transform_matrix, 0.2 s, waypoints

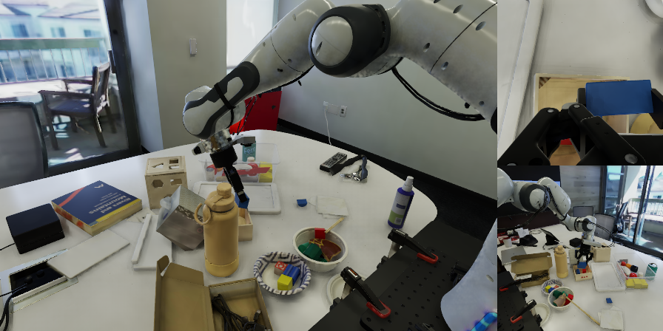R 622 25 130, -42 -17 -89, -83 45 31, 62. Camera 31 519 634, 67 -59 -46, -65 -76 3
matrix: -0.350 -0.835 -0.425 0.622 -0.876 0.453 -0.168 0.025 0.332 0.313 -0.890 0.130; gripper: 0.062

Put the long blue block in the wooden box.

matrix: -0.334 -0.831 -0.445 0.625 -0.883 0.442 -0.162 0.028 0.331 0.339 -0.881 0.126; gripper: 0.021
